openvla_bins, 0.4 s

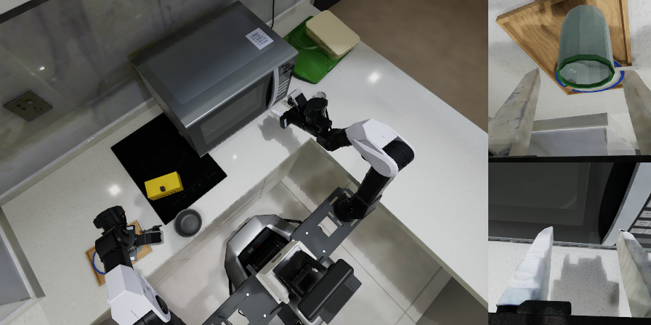R 127 -207 861, -64 -53 56, 75 -61 26, 55. L -387 282 791, -33 38 86, 21 92 -33, 68. Camera 926, 0 -34 -94

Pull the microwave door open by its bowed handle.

132 109 135 137 125 134 141 128 128 128 128 128 128 172
